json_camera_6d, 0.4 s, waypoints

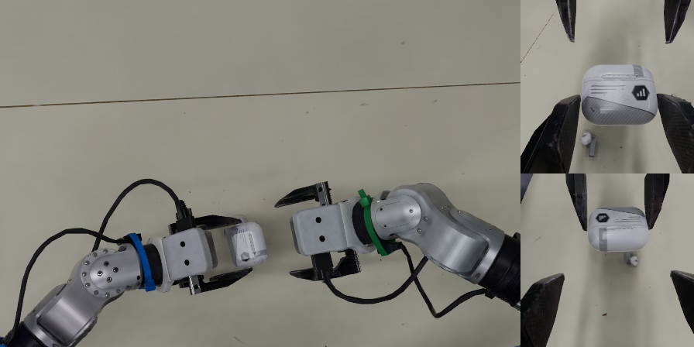R 37 79 822, -73 23 64, -21 -97 11, 76. L -27 91 836, 87 -13 48, 22 97 -13, 54. Camera 940, 0 -28 -96
{"right": {"position": [0.037, 0.079, 0.822], "rotation": [-0.653, 0.052, -0.756, -0.210, -0.971, 0.115], "gripper": 0.076}, "left": {"position": [-0.027, 0.091, 0.836], "rotation": [0.451, -0.216, -0.866, 0.216, 0.968, -0.129], "gripper": 0.054}}

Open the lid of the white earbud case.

{"right": {"position": [0.007, 0.087, 0.827], "rotation": [-0.650, 0.041, -0.759, -0.207, -0.970, 0.125], "gripper": 0.077}, "left": {"position": [-0.022, 0.093, 0.835], "rotation": [0.450, -0.207, -0.869, 0.206, 0.971, -0.125], "gripper": 0.012}}
